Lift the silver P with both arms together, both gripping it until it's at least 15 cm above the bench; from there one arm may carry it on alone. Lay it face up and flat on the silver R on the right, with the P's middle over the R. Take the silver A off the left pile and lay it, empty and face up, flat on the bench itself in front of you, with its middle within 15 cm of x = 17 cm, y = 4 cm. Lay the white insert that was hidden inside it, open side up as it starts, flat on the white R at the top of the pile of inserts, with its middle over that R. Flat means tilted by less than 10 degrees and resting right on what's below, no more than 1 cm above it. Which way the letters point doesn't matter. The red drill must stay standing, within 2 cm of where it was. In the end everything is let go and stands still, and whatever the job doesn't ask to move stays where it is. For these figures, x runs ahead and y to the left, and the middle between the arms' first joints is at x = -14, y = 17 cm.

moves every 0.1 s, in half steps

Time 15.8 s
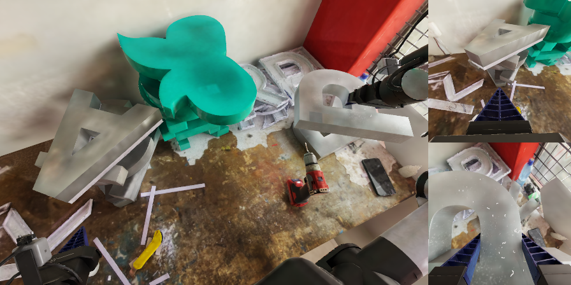C562 R624641359510586549598500480074e632610275 L419638263475552582595499530000e431615143

R536508523500506500490
R547514532500508500490
R560520536498512499490
R536514523498508499490
R530526516500508500490
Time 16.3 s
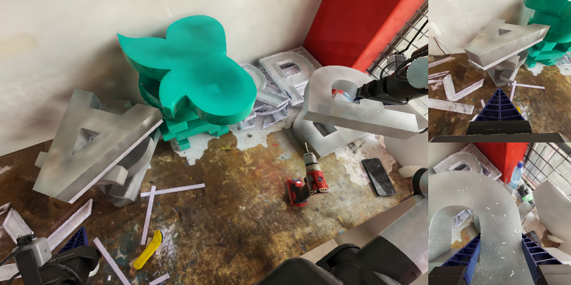C562 R634644365513587548597500474074e629608278 L419638263475552582595499530000e431615143

R537542519500508500490
R551554519498510499490
R530532511498506499490
R521536507498506499490
R522554510500506500490
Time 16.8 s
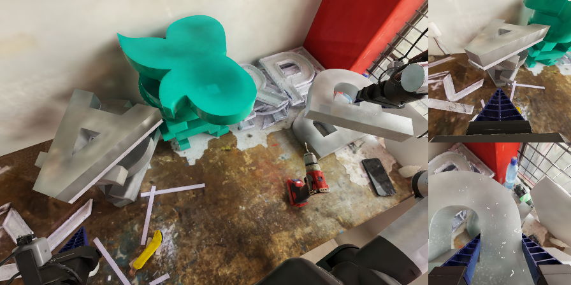C562 R643655370516586548595501467074e629610278 L419638263475552582595499530000e431615143

R537568506498508499490
R521542503
R517544501499504497490
R518560504500504500490
R525574498498506499490
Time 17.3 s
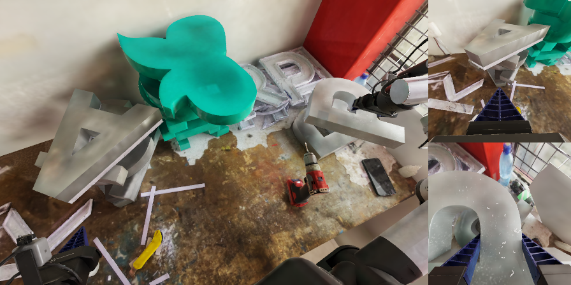C562 R649669371518586547593501463074e631613277 L419638263475552582595499530000e431615143

R515544500
R510546498
R510562502500502500490
R515572496
R511548496
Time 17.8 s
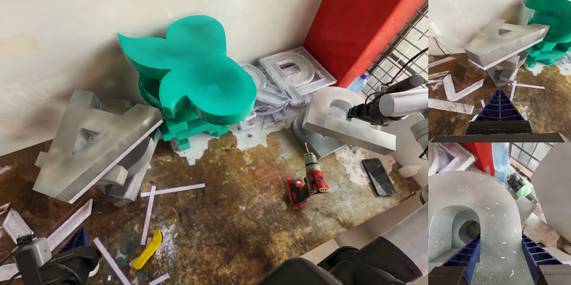C562 R653682371520586546592500460074e632614277 L419638263475552582595499530000e431615143

R501538498498502499490
R497540501
R496540498
R499532497
R499526497
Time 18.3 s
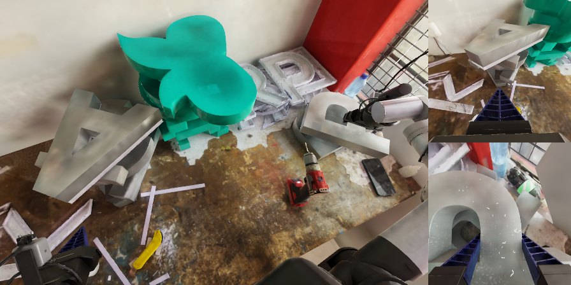C562 R653690371520586546591500459074e632615278 L419638263475552582595499530000e431615143

R498522499
R496518498
R496516498
R498514499
R498514499
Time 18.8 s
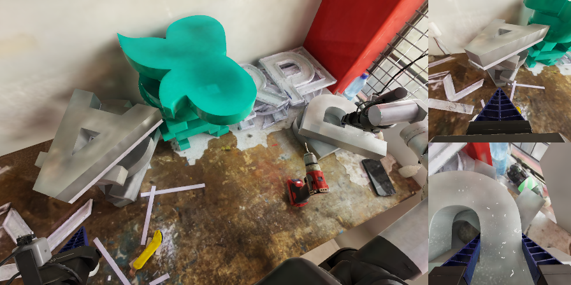C562 R653694371520586546591500459074e631615278 L419638263475552582595499530000e431615143

R497514501
R498512499
R498508499
R498506499
R499504497
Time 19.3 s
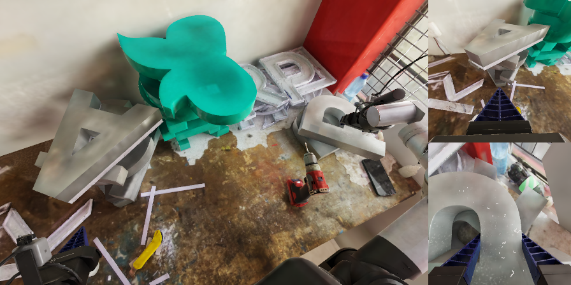C562 R653695371520586546591500459074e631615279 L419638263475552582595499530000e430616144

R499504497
R499504497
R499504497
R499504497
R499504497
R499504497
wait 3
Le491518505
Le481538513
L502496501e474552523
L504494502e473558530
L505494502e474560537
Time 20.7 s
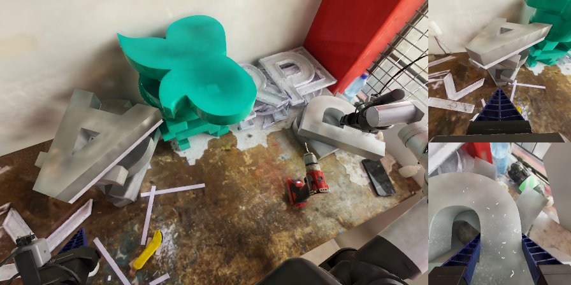C562 R653695371520586546591500459074e631615279 L418639262474553581595499531000e426626149

L505494504e477558540
L505496504e480556544
L504496502e484554545
L504496502e487552549
L505496504e492538541
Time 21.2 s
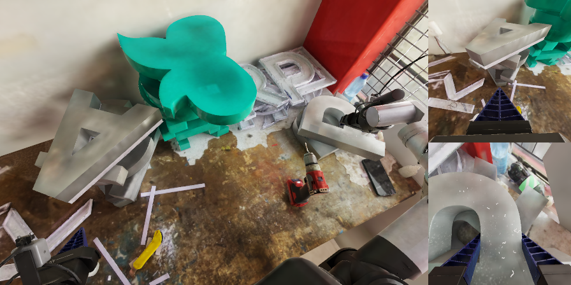C562 R653695371520586546591500459074e631615279 L418639262475552581595499530000e421640159

L505496504
hold
hold
hold
R500500500500500500531 L496500509502496501500
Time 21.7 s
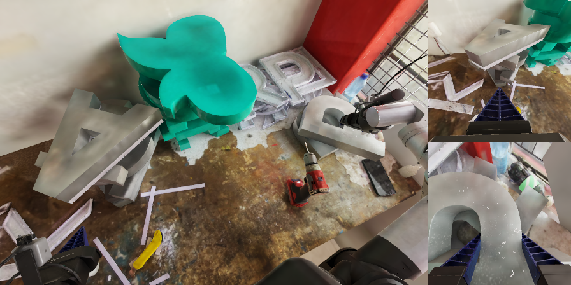C562 R653696371520587546591500460076e631615279 L418638263474552582595499531000e421641161

R500500500500500500531 L494500519504490502500
R499498502502500501526 L494500528503486503500
R498496504502500501507 L493500534504484506500
R500494504 L492502538505482504500
R499494506 L491502540505482504500
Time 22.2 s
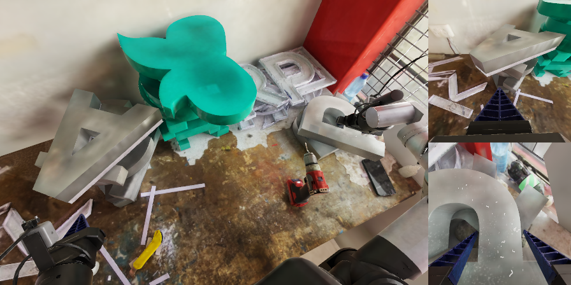C562 R653696370521587545592499460103e631615279 L415638271461548579589500545000e420635166

R498474504 L490500542505482504500
R497452501 L490502542505480504500
R494440504 L493502534505484504500
R493444506 L497500525503490503500
R496452505 L496500518502492501500
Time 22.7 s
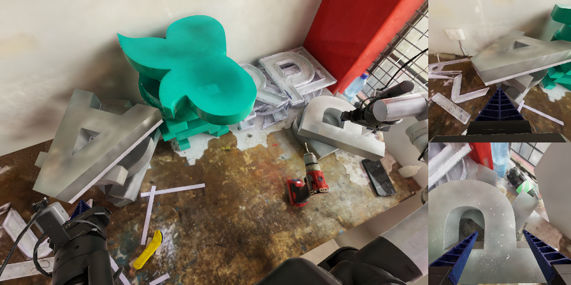C562 R653686369521587545592498460103e632614277 L413638279448543574582501557000e419634179

R498458504 L497500516502492501500
R498470505 L498500510
R499476506 L500500509502496501500e501484503
R501478503 L497500507e500482500
R498478504 L498500505502498501500
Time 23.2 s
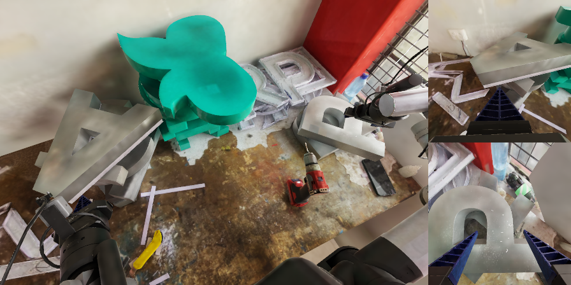C562 R652680369521587545592498460103e633614276 L412639282445542572579501561000e419633182

R498480504 L498498505502496501500
R500482504 L499500506
R501482503 L499500506e501486503
R501482503 L498500505500498500500e500484500
R500484504 L498498504500496500500
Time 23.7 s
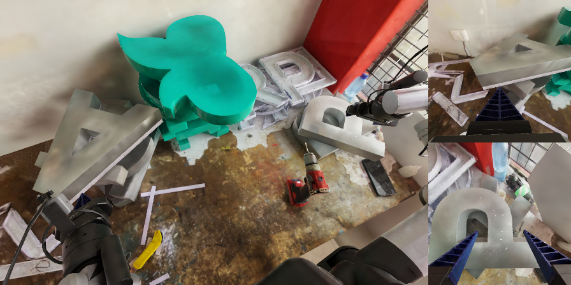C562 R652677369521587545592499460103e633614276 L412639283443541571578501563000e420631184

R500490504
R498492504
R498494504
R498494504
R498496504
R498496504
R498496504
R498496504
R498496504
R498496504
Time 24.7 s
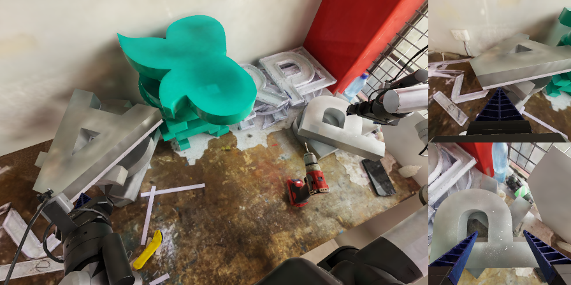C562 R652676369521587545592499460103e633614276 L412638283442541570577500563000e420631185

hold
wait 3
R481488494503492499500 L482502511
R462476487505482498500 L465502524
R441468484507472499500 L459506518
R435464484510468498500 L462504511
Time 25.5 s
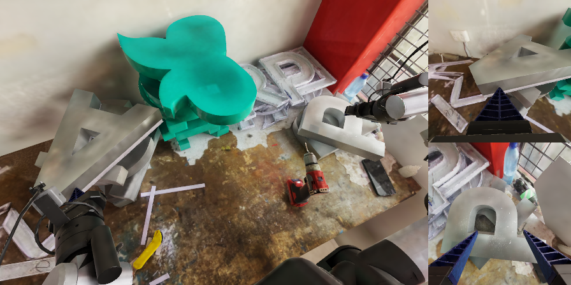C562 R645671367515584552596500472103e638616270 L406639287442541571578500563000e420632184

R451474487507476499500 L472502505
R449474486507476499500 L470500504502502501500
R445468481508472497500 L465500504
R452472485507476499500 L469500501500502500500
R451472487507476499500 L472500505498508499500
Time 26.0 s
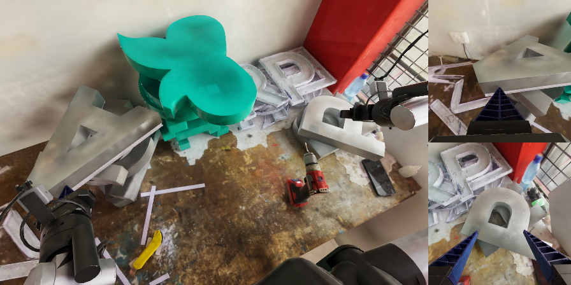C562 R633664364504580559600501492103e642619264 L399639288444540572579501561000e419632182

R445468481507472499500 L466500507500512500500
R452472485507478499500 L468500503501508498500
R452474485507478499500 L470500504501510498500
R443470481509472500500 L468498507500516500500
R452474485508476502500 L470498504500510500500
